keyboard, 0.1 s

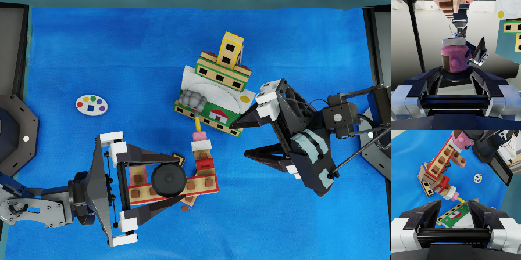R 89 543 112, -77 63 -8, -49 -51 71, 52. L -30 497 44, 96 22 18, -18 -2 98, 49. Camera 770, 1 97 23, 100 -1 0

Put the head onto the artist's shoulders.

R> x1 L> f1 s1 x43
